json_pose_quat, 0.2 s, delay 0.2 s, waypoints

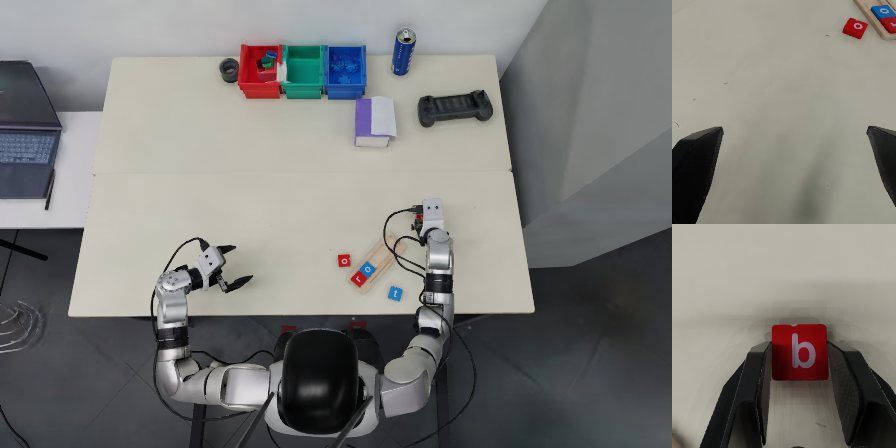R 418 -246 17, 64 7 -77, 11 -99 0, 31. L 272 221 102, 44 -75 -50, -84 -54 7, 83. Camera 46 -23 1127, 31 1 -95, 2 -100 -1
{"right": {"position": [0.418, -0.246, 0.017], "rotation": [0.018, -0.938, -0.050, -0.342], "gripper": 0.031}, "left": {"position": [0.272, 0.221, 0.102], "rotation": [0.266, 0.767, -0.402, 0.424], "gripper": 0.083}}

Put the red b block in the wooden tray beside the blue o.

{"right": {"position": [0.417, -0.245, 0.027], "rotation": [0.018, -0.938, -0.048, -0.342], "gripper": 0.026}}
